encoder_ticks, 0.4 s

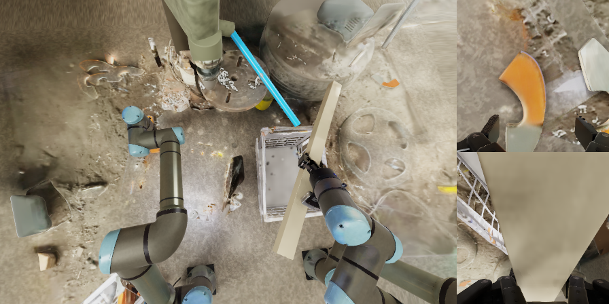R joints -39 -76 -97 -84 52 82, 503 -160 460, 60 -23 -77, 52 84 15, 49. L joints 93 -44 64 -111 -91 53, 763 481 65, 0 0 -100, 75 66 0, 88. Camera 425 181 1113, 20 -8 -98, -11 -99 6
1607,1186,948,1092,2640,2979,49,3111,1549,2779,789,1015,2647,88

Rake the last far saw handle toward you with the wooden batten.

1553,1158,961,1114,2656,2929,9,3111,1549,2779,789,1015,2647,88
